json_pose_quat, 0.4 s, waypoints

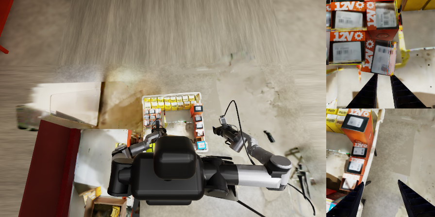R 304 -393 249, 55 17 -82, 31 -95 0, 69. L 318 62 64, 50 1 -87, 5 -100 2, 27. Camera 71 9 1450, 30 1 -95, 0 -100 -1
{"right": {"position": [0.304, -0.393, 0.249], "rotation": [0.046, -0.942, -0.150, -0.298], "gripper": 0.069}, "left": {"position": [0.318, 0.062, 0.064], "rotation": [0.002, 0.966, 0.027, 0.258], "gripper": 0.027}}

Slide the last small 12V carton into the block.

{"right": {"position": [0.305, -0.392, 0.249], "rotation": [0.045, -0.942, -0.149, -0.297], "gripper": 0.070}, "left": {"position": [0.340, 0.070, 0.062], "rotation": [-0.006, 0.966, 0.028, 0.257], "gripper": 0.024}}
